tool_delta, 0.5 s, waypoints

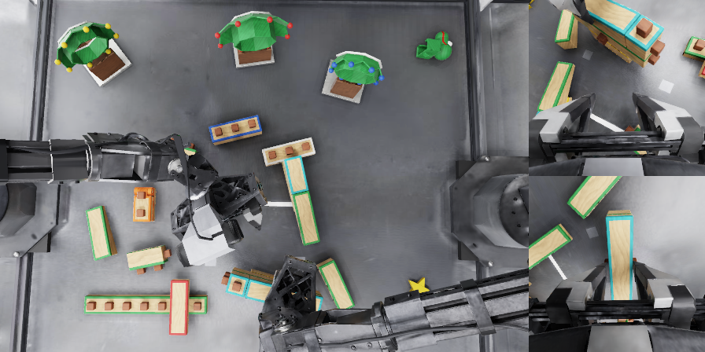R 39 622 -145, 2 100 1, -27 2 -96, 31. L -33 644 -40, 41 77 -49, -88 20 -42, 51. Camera 712, 1 100 9, 100 -1 0

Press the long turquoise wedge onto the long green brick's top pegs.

R501499506499499500469 L500500500500500500501
